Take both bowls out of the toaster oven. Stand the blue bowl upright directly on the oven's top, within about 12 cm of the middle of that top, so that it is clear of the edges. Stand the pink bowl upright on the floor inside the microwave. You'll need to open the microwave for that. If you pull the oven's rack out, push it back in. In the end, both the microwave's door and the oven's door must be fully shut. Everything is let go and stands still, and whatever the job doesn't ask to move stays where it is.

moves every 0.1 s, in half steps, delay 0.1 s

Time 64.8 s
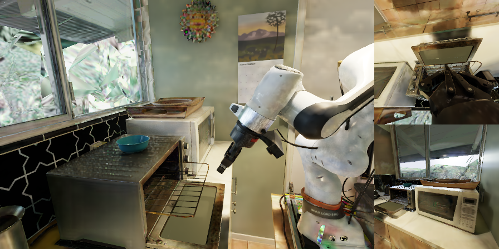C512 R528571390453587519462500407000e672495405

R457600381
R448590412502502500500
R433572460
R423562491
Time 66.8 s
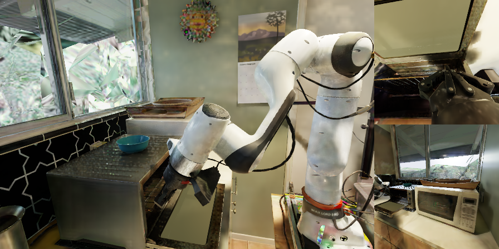C512 R479591378452586517464499407000e607482402

R488492512
R492492511
R494492511506504503500
R496492514506504503500
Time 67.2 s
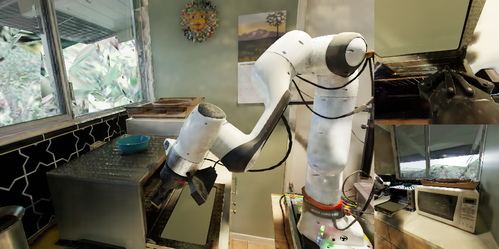C512 R477591378453586517464498407000e605482404

R496492514
R496492512
R499492510
R499494508
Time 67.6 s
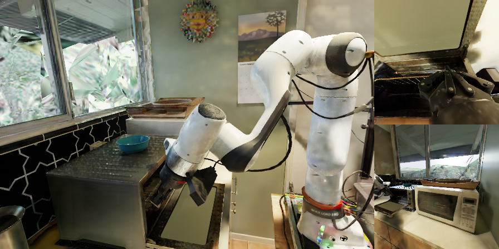C512 R477590378452586519463499407000e605482404

R501496506
R501496506
R529494498
R556490490
R607486475
R653488460
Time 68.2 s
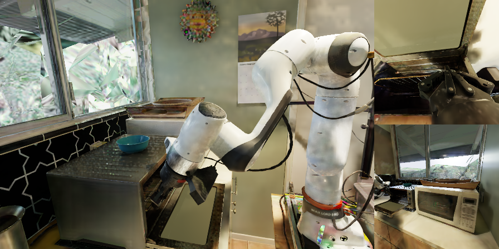C512 R478589378453586519461499408000e609482402

R688494455506496511500
R701498463511496522500
R704508475515496535500
R702516487518498545500
